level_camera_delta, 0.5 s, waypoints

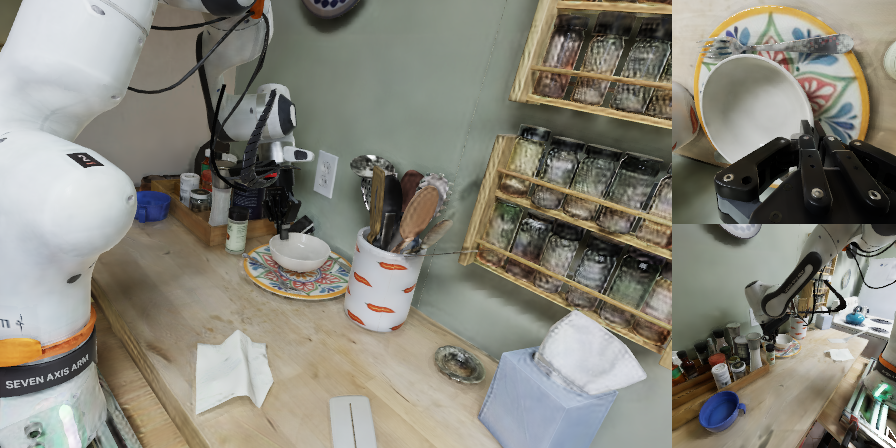R -56 425 941, 22 94 -26, -65 34 68, 7. Camera 495, 7 37 93, 98 -17 0

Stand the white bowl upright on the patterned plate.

R505507503501500498493
